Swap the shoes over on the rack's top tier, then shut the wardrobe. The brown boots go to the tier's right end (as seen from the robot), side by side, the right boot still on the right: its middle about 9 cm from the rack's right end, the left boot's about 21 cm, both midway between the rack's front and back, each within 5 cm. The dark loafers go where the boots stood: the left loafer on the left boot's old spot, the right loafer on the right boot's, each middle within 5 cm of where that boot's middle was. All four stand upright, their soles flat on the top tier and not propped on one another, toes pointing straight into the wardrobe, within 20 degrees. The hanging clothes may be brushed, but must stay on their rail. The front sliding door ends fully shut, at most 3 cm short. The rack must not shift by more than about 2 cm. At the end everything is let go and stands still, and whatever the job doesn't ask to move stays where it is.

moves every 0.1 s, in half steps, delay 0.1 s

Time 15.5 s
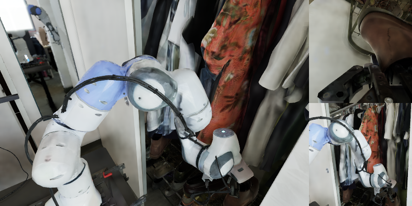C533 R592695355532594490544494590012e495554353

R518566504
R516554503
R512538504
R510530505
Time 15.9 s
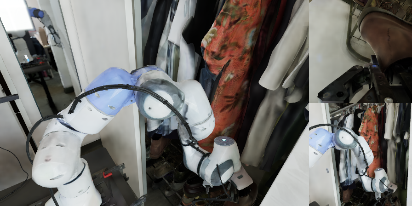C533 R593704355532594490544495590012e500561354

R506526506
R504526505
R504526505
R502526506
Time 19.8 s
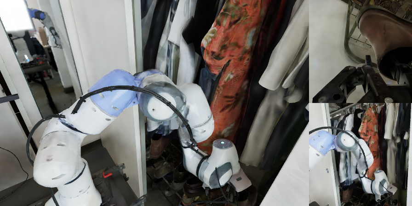C533 R594706356534594491544493590030e500563356

R414422490492464503500
R408440490492456501500
R411450493493450498500
R420462500493446498500
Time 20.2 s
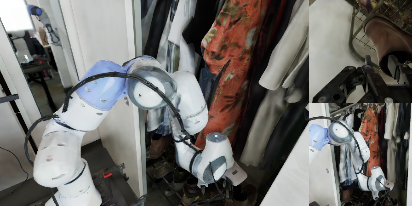C533 R584697356533594492528498596030e494552354

R431470507493444498500
R444476515493444498507
R454478520493444498507
R461480522493442498508
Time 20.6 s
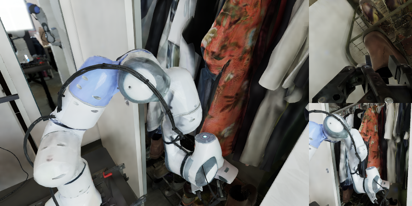C533 R574695357533594497501503600034e491547352

R463480521494442496500
R465482521494442496505
R465482521495444498500
R465484521495444498505
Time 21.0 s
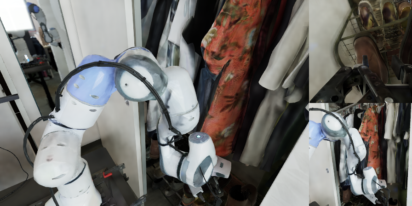C533 R568695361532595501473508596041e489546352

R465482523497444497500
R464482523497444497505
R462482526497444499500
R462482526497444499505
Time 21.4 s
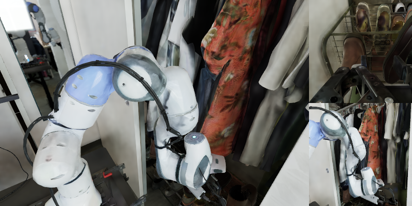C533 R563695364531595505448512584046e489545350

R464480525497444499500
R465480521495444498506
R465482521493444498500
R463482521493444498506
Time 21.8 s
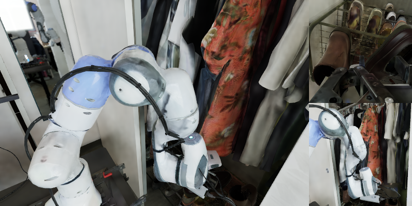C533 R557695368528596511426514566052e489544345

R463482521493444498500
R464482517493444498505
R465482514491444499500
R463484515491446499506
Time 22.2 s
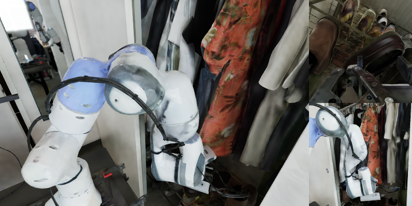C533 R552695373523596514411515542058e488543338

R463482515491446499500
R464484517493446498505
R466486518493446498500
R472502522493448498505
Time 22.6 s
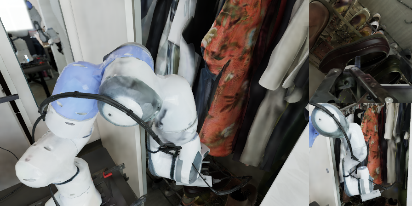C533 R546695376518597515402516515064e487543331

R476516529493450498500
R487542541494452500500
R494560549496454499500
R505560545499464498500
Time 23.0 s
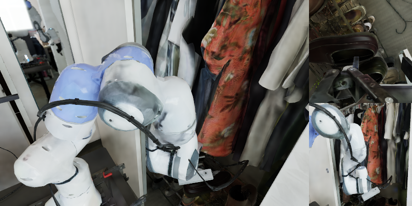C533 R541697379514598514402515489067e488544330

R517562543501472497500
R522558533501478497500
R524554528501482497500
R525548523501486497500
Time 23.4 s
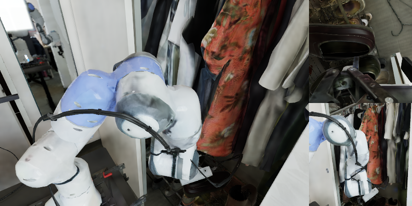C533 R540705385511598515404514475067e493550332

R524540519501488496500
R520534516501490496500
R520528514501492496500
R518524515501494497500
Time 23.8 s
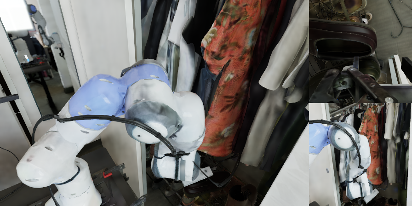C533 R541710387510598514406514469067e497555333

R518524515501494497500
R517524513501494497500
R517520511503494497500
R516514509503494497500
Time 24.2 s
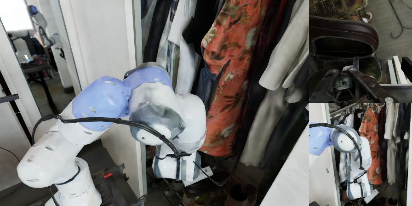C533 R542713389509599514406514467067e499557334

R515510506
R514506504
R514506504
R514506504
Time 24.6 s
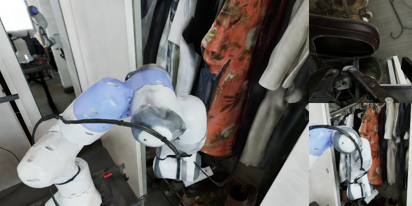C533 R542713389509599514407514466067e499558334

R512506504
R506504504
R502502506
R500498506
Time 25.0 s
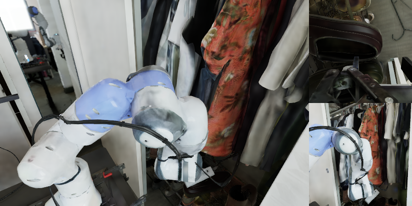C533 R544714389510598514408515464067e500559334

R499496504
R499496503
hold
hold
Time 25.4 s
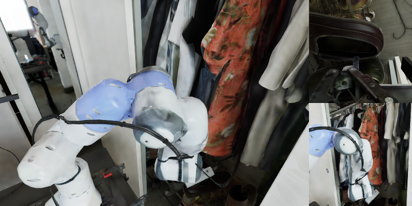C533 R544714390510598516408515465067e500560334

hold
hold
R507524502500504500500
R512552504
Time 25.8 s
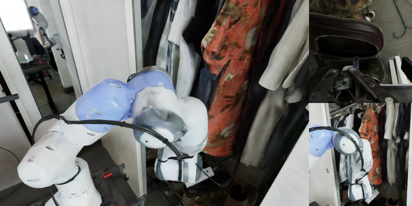C533 R544714390511598516407515466067e501560335

R516574509500506500500
R518590515
R517588518
R517582518
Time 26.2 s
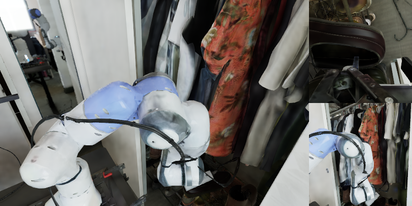C533 R545723390511598514407515468067e504566339

R515560514
R514540510
R511522507502500499460
R510510505502500499460
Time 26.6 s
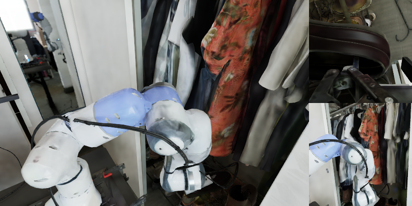C533 R546731391511598514406515468066e507574341

R508504504502500499460
R506502504500500500460
R503504501500500500460
R497506499498500501462
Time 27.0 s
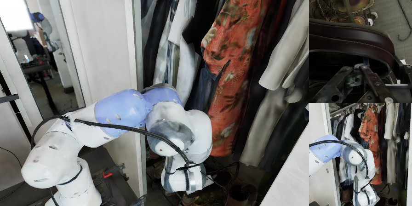C533 R547731392511598515407516468035e507575342

R499506496498500501467
R499506496498500501467
R499506496498500501467
R499506496
R499506496
R499506496
R499506496
R499480496
R499456496
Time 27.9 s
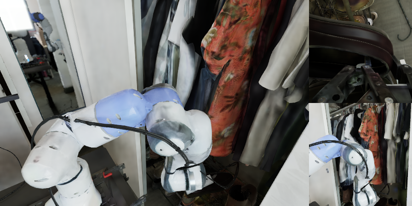C533 R547731392511598515407516468032e507575342

R499422496
R499390496
R499354498
R501328497
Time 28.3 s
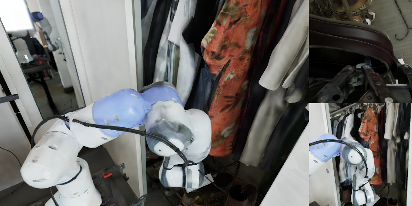C533 R547728392509599514406513469032e506572339

R497354492
R492350490500496494490
R488348489
R487374492
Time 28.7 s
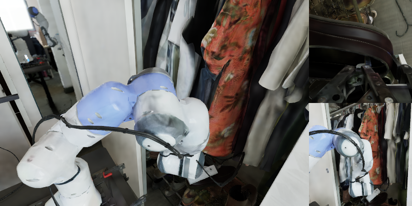C533 R548712393509598515406514470032e500560333

R490402489498496494490
R489432487496496495490
R491452493
R495458498
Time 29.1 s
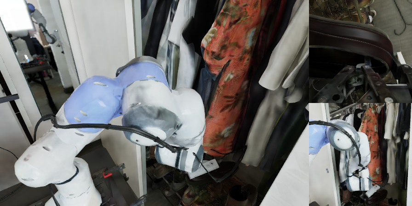C533 R547704392509598515406513469032e495553330

R500458500
R503458497500498494490
R509464495500500494490
R509472495
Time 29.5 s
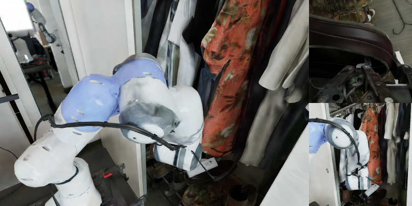C533 R546701392509598515406514468032e494551330

R508484497
R504494501
R502502506
R502506506
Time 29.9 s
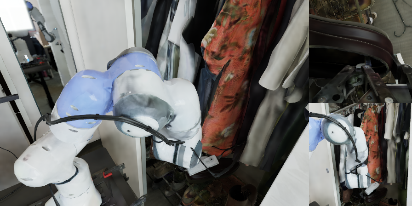C533 R547698391511598514407515468032e491548331

R503506508
R504506505
R504506505
R503506503
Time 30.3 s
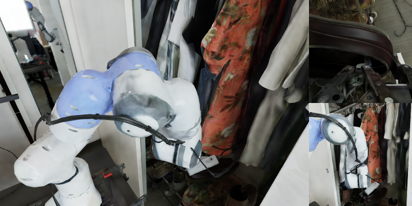C533 R547697391512598514407516468032e491548331

R503508503
R503508503
R503506501
R504504501
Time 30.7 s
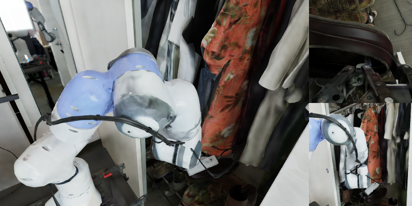C533 R546698392511598515406515468032e491548330

R506502500
R506500500
R504500501
hold
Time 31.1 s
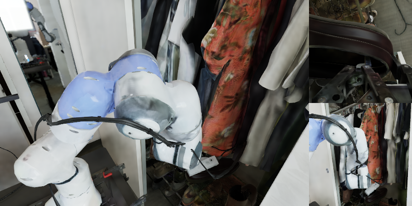C533 R547698392511598515406515469032e492549330

hold
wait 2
R472500512498490501490
R445500525497482499490
R419500536497476499490
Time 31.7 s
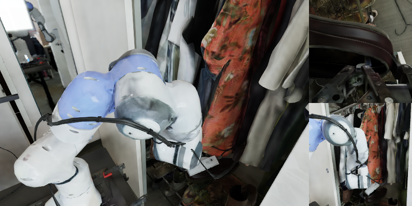C533 R546698392511598515407516467032e492549331

R428498529498482501490
R430492535497484499490
R435486539497484497490
R430484548496482495490
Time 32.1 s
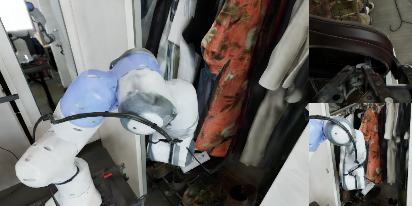C533 R536700399508598517411515456032e493549335

R429482558494482496490
R432480566494482496490
R437480568494482496490
R456480545494488496490
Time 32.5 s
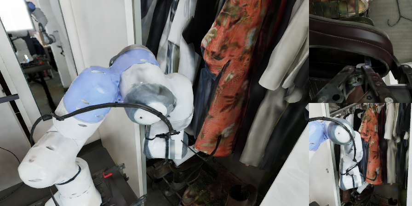C533 R526701410506598518417515447032e492548341

R465482546494488496490
R469484551494488496490
R468484566494486496490
R472496578494484494490
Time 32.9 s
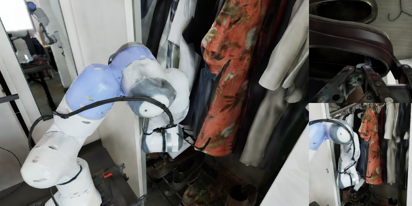C533 R520700419505598519421516440032e492548347

R479510586494482496490
R486518577492486496490
R495542570493488498490
R501562563496488499490
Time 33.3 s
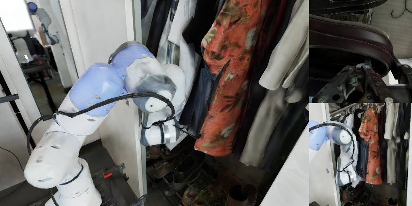C533 R516700431505598519428517433032e493550354

R505564551496490499490
R507580538496492499490
R509592526495494498490
R511592519495496498490
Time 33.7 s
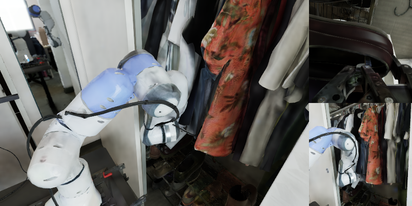C533 R515708438504598519432516429032e497558359

R508588516
R508576516499500498490
R508564516
R507552514
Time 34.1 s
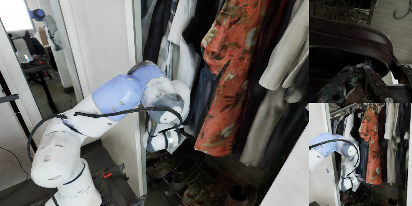C533 R516721439503599517434515427032e501568364

R505538513
R504530511
R503524509
R503520509
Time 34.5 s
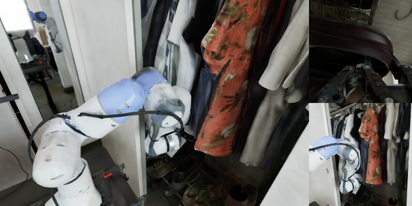C533 R516727440503599517434515426032e502574367

R503520508
R500520506
R500522506
R500516506
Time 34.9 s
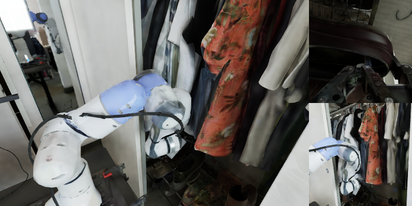C533 R516730440504598517434515426032e503576368

R500510506
R500504506
R500504506
R500504506
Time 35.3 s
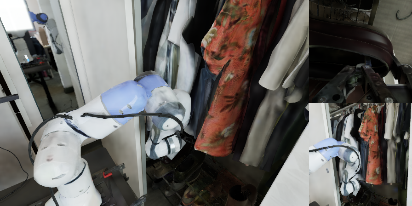C533 R516731440504598517434515427032e503577368

R500504506
R500504506
R500504506
R500502506
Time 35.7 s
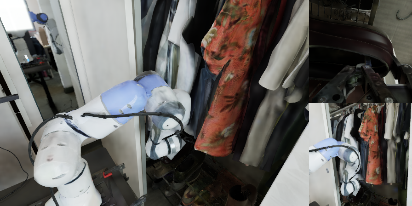C533 R516731440504598517433515427032e503577369

R499502504
R499502504
R499502504
R499502504
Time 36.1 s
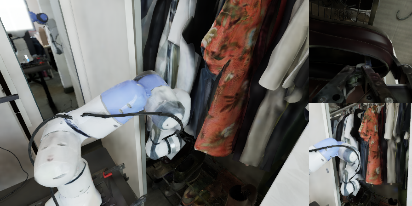C533 R516731440504598517433515428032e503577369

R499502504
R501502504
R501502504500498500522
R499502504500498500522
R501502504500498500522
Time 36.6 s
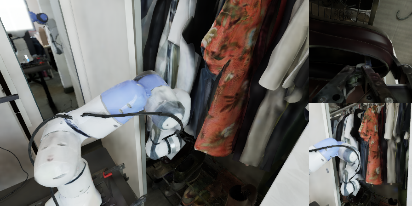C533 R516731441505598517433516428035e503577369

R497506499498498501516
R492508490496498501508
R494510487
R495508487
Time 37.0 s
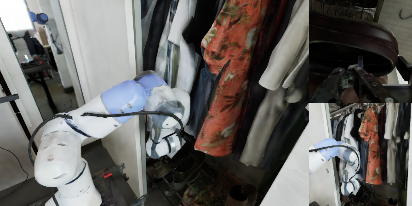C533 R517731442505598518434517427054e502577370

R499504490
R499500492
R500498494
R501498496
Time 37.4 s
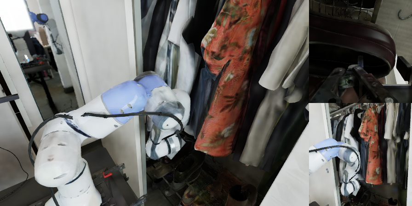C533 R516732441504598518434516427055e503578370

R501498496
R497462492
R495428487
R493388486503506501500
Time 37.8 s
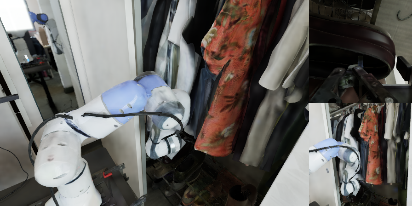C533 R516731441504598517434515427055e502577369

R492360482501510502500
R491342480501516502500
R487334481501520504500
R487340488504526505500
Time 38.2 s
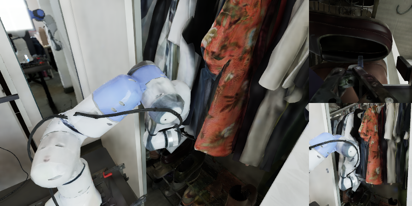C533 R516716441502598519429514431055e500566363

R494342500508530504500
R519352525511524496500
R544360540512516487500
R558366552512508481500
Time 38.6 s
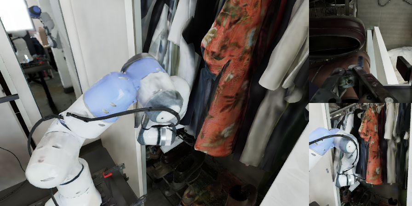C533 R507711434493599515420503440055e499559356

R565370560514506478500
R567370564515504476500
R570372567515504476500
R570372567515502476500
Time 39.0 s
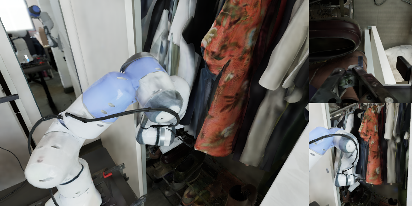C533 R506711432491599515419501442055e498559355

R570372567515502476500
R570372567515502476500
R572372566515502476500
R572372566515502476500
R572372566515502476500
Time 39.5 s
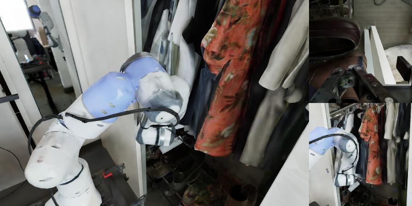C533 R506711432491599515419501442055e498558355

R572372566515502476500
R500500500500500500500
hold
R504508499
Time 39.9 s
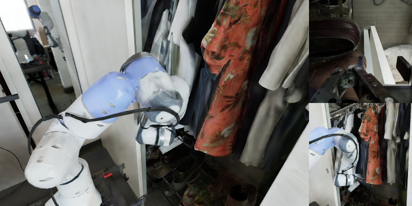C533 R505711432491599514419501442055e498559355

R507504502
R508502506
R510498509
R508496512
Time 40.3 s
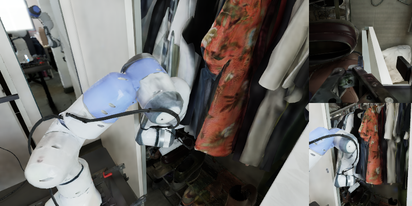C533 R505712430490599513419499442055e499559355

R510494511
R511494513
R510494511
R508496512
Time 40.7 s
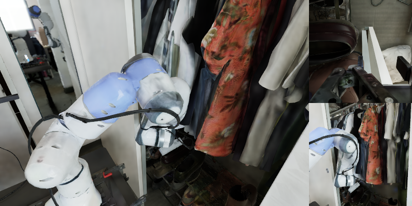C533 R505712431490599513419500442055e499559355

R508496510
R505496507
R503496503
hold
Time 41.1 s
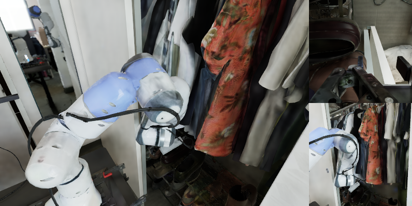C533 R506712432491599515419501441055e499559356

hold
hold
R513496476503516503500
R525496457506530504500
R531488449509544507500
